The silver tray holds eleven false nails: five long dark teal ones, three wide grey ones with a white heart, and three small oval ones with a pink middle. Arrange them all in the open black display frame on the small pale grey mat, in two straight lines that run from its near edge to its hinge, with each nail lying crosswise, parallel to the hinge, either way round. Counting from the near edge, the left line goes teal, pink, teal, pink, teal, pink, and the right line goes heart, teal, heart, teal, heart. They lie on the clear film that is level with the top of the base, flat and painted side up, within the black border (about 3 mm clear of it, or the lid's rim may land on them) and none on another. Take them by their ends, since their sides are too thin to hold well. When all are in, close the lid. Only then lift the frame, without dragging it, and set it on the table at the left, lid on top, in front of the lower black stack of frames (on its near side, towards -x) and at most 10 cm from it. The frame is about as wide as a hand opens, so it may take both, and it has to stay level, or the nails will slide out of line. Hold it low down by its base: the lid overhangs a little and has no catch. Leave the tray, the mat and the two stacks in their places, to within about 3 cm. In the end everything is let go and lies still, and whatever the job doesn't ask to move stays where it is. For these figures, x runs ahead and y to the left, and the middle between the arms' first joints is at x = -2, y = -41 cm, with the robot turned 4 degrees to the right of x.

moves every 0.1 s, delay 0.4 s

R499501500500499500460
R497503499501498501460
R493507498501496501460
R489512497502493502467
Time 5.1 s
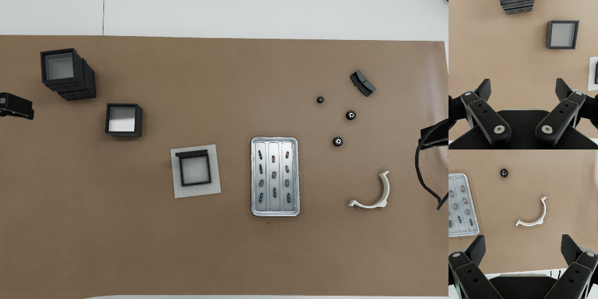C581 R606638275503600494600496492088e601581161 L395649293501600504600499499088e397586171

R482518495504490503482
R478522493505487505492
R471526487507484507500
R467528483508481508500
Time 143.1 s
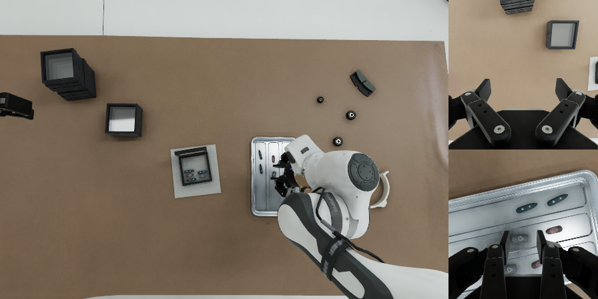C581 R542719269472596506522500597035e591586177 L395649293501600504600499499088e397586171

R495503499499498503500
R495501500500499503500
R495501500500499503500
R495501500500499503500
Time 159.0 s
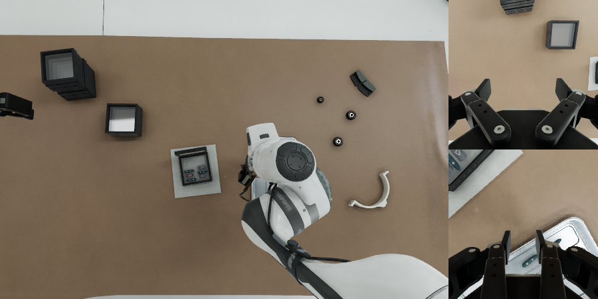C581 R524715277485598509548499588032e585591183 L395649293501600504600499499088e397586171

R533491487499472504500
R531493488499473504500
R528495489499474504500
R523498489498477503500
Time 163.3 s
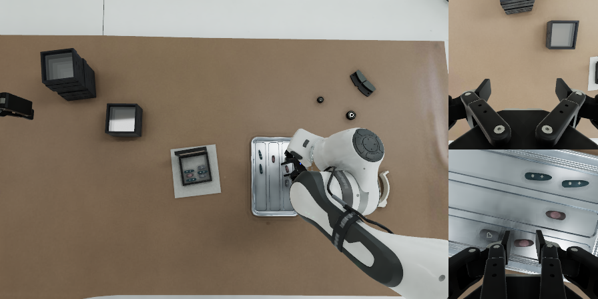C581 R551724272477597494480501598032e594590185 L395649293501600504600499499088e397586171

hold
hold
hold
hold
R502501499
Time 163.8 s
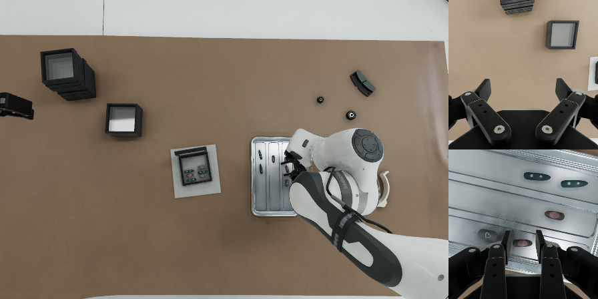C581 R551724273477597495479500598032e594590185 L395649293501600504600499499088e397586171

hold
hold
hold
hold
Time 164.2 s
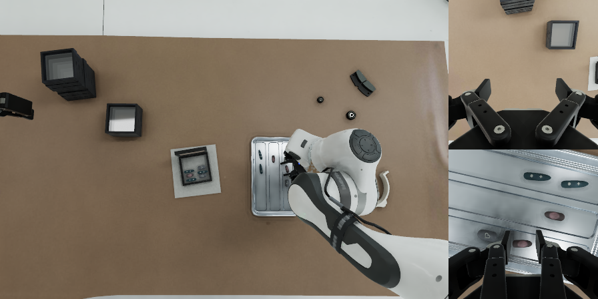C581 R551724273478598495480500598032e594590185 L395649293501600504600499499088e397586171

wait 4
R502500499
R503500499
R503501499
R503501499
R503501499
R503501499
R503501499
R503501499
R503501499
R503501499
R503501499
R503501499
R503501499
R503501499
R503501499
R503501499
R503501499
R503501499
R503501499
R503501499
R503500499
R503501499
R503501499
R503501499
R503501499
R503501499
R503501499
R503501499
R503501499
R503501499
R503501499
R503501499
R503501499
R503501499
R503501499
R503501499
R503501499
R503501499
R503501499500500500468
R503501499500500500468
R503501499500500500468
R502499497500500500479
R502499497500499500479
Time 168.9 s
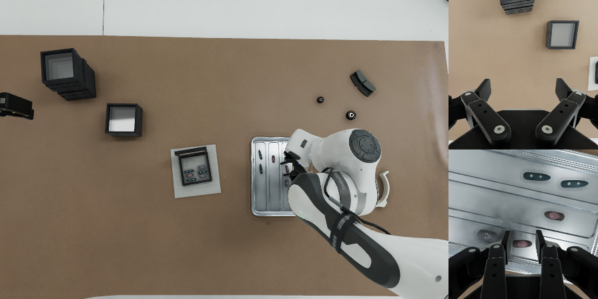C581 R551724273478598495480500598032e594590185 L395649293501600504600499499088e397586171

R502499497500499500479
R502499497
R502499497
R502499497
R502499497
R502499497
R502499497
R502499497
R502499497
R502499497
R502499497
R501499497
R501499498
hold
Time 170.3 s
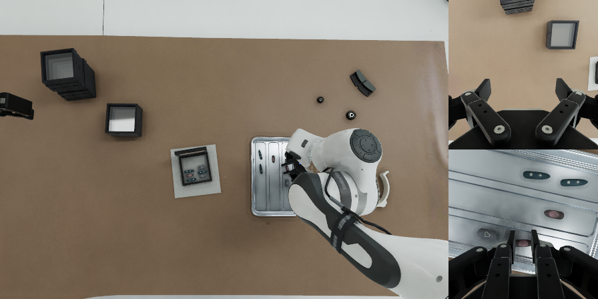C581 R552724273479598495480500598021e594590185 L395649293501600504600499499088e397586171

hold
hold
hold
hold
